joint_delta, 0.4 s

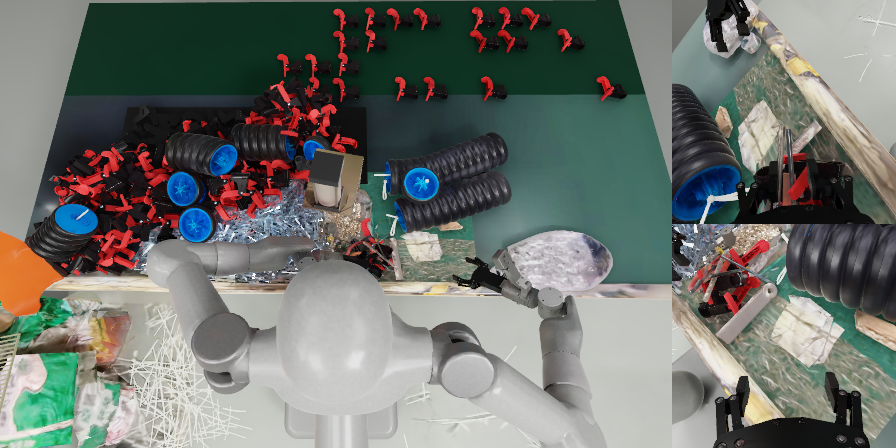R joints -57 55 28 -89 40 -9 60, 244 -386 131, 48 68 -56, 75 -65 -15, 71. L joints -59 33 112 -101 -7 -5 -5, 253 -109 120, 0 -86 -50, -75 33 -58, 26. Camera 31 0 1281, 30 2 -95, 1 -100 -1

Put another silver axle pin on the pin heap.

L526430495559497513510501
